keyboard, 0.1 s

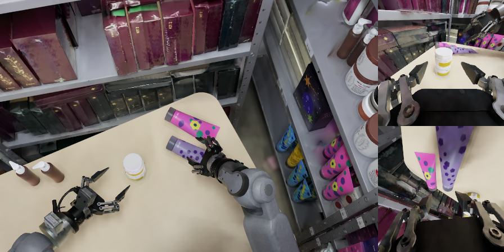R 13 1076 391, -47 66 59, -39 44 -81, 63. L -208 1081 301, 61 29 74, 77 0 -64, 84. Camera 1181, 0 92 40, 100 0 0

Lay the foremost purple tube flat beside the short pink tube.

esc
